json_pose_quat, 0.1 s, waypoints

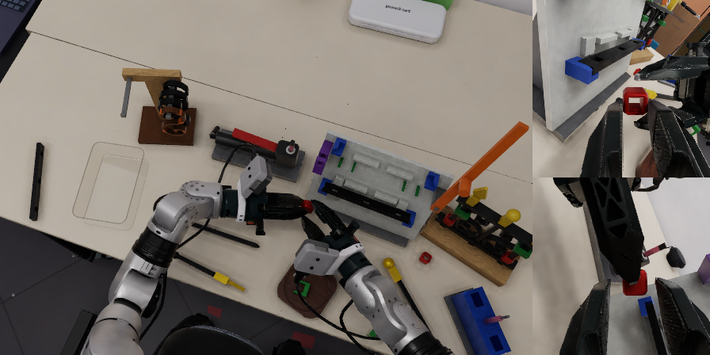R 333 -26 107, 60 76 -24, 59 -22 78, 33. L 337 -7 104, 32 -93 -17, -79 -36 50, 18. Camera 75 -34 922, 34 12 -93, 32 -95 0
{"right": {"position": [0.333, -0.026, 0.107], "rotation": [0.008, 0.480, 0.623, 0.618], "gripper": 0.033}, "left": {"position": [0.337, -0.007, 0.104], "rotation": [0.499, 0.717, -0.264, 0.409], "gripper": 0.018}}

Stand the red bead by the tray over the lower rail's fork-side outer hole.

{"right": {"position": [0.334, -0.026, 0.105], "rotation": [0.012, 0.477, 0.623, 0.620], "gripper": 0.006}, "left": {"rotation": [0.500, 0.716, -0.263, 0.410], "gripper": 0.002}}
